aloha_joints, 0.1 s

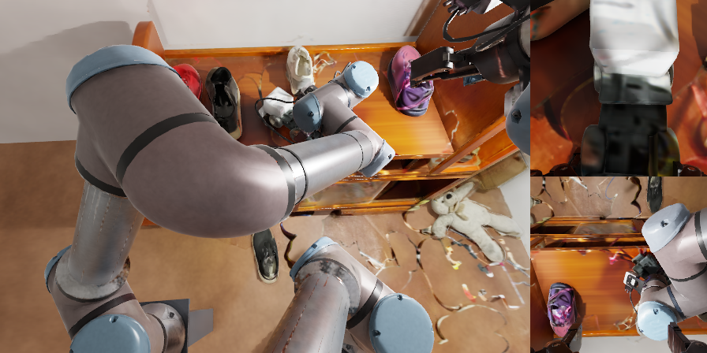R joints 44 -126 110 -95 -70 -40, 378 -319 1081, 48 0 -88, 2 100 1, 87. L joints 34 -52 87 -120 -72 77, 548 -180 685, 20 23 -95, 74 -68 0, 78. Camera 66 -3 1420, 41 -5 -91, -7 -100 2
[0.591, -0.915, 1.515, -2.097, -1.259, 1.338, 0.90, 0.766, -2.193, 1.925, -1.656, -1.225, -0.704, 1.00]

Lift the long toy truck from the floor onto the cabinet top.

[0.592, -0.912, 1.521, -2.106, -1.261, 1.338, 0.44, 0.766, -2.193, 1.925, -1.656, -1.225, -0.704, 1.00]
